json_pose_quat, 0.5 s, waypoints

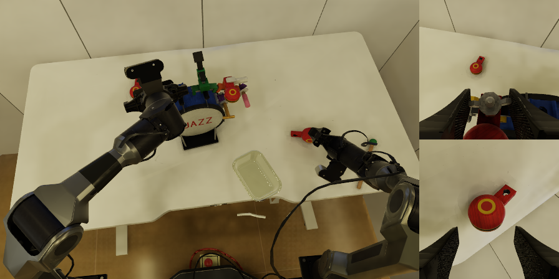R 358 -362 62, 74 18 -65, 26 81 52, 66. L 435 94 239, 74 21 -63, 28 -96 0, 44. Camera -7 -15 868, 43 -3 -90, -7 -100 -1
{"right": {"position": [0.358, -0.362, 0.062], "rotation": [0.366, 0.231, 0.879, 0.200], "gripper": 0.066}, "left": {"position": [0.435, 0.094, 0.239], "rotation": [0.058, -0.895, -0.127, -0.424], "gripper": 0.044}}

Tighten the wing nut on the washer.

{"left": {"rotation": [0.034, -0.900, -0.076, -0.427], "gripper": 0.039}}
